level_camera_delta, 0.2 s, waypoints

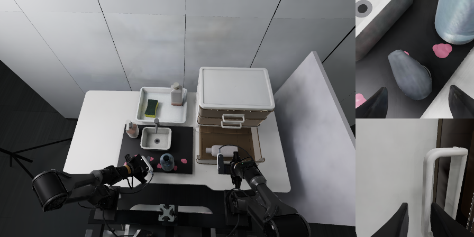R 257 978 213, 1 98 20, 3 -20 98, 23. L -182 992 238, 44 82 37, 61 3 -79, 63. Camera 1047, -1 89 46, 100 1 0

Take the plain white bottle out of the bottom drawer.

R500499504502502500501 L500500500500500500501
